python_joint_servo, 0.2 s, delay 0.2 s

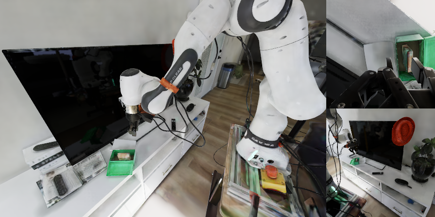R joints 15 27 9 -116 -21 147 16, 570 243 211, 10 -5 -99, -42 90 -9, 35. Camera 199 598 678, 41 -74 -53, -86 -50 3
arm.servo_j([0.268, 0.477, 0.157, -2.019, -0.364, 2.562, 0.272])
arm.gripper.move(0.035)

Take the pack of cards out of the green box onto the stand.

arm.servo_j([0.353, 0.681, 0.115, -1.830, -0.436, 2.578, 0.323])
arm.gripper.move(0.030)
